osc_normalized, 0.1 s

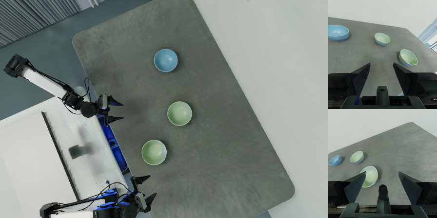R 233 -319 187, 81 8 -58, -13 -95 -30, 88. L 244 64 154, 75 -41 -52, -31 -91 26, 64. Camera 389 -144 1246, 5 12 -99, 90 -43 -1

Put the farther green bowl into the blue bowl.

[0.000, -0.026, -0.003, -0.014, 0.016, -0.020, -1.00, 0.009, -0.046, -0.013, 0.018, 0.023, -0.006, -0.43]
